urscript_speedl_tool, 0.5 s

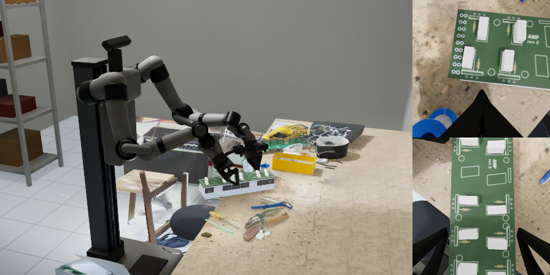R 106 778 1650, 50 85 15, 30 -1 -95, 88. L 220 793 1750, 21 83 -51, -92 0 -39, 0. Camera 833, 0 34 94, 100 0 0

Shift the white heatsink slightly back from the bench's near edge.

speedl(in_tool([-0.007, -0.003, 0.023, 0.01, 0.00, 0.00]), a=5) # right
rq_move(1) # right
speedl(in_tool([-0.003, 0.002, 0.013, 0.00, 0.00, 0.00]), a=5) # left
rq_move(255) # left
